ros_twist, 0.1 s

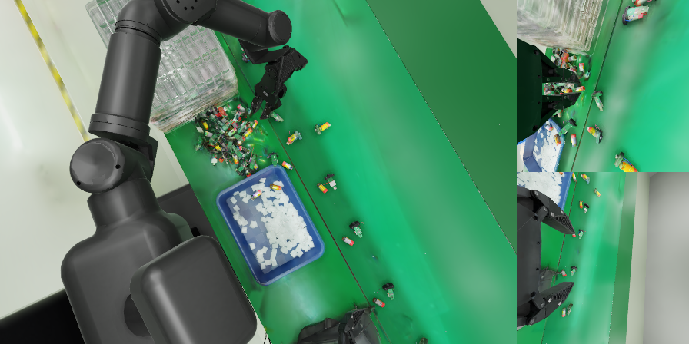R 371 -332 234, 78 22 -59, 27 -96 0, 108. L 316 342 65, -31 -14 -94, 43 -90 0, 24. Camera 207 89 1047, 3 7 -100, 93 -38 0

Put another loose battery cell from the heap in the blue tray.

right_twist: {linear: {x: 0.000, y: 0.000, z: 0.000}, angular: {x: 0.00, y: 0.00, z: 0.00}}
right_gripper: {position: 0.108}
left_twist: {linear: {x: -0.019, y: -0.023, z: -0.069}, angular: {x: -0.03, y: -0.01, z: -0.01}}
left_gripper: {position: 0.025}
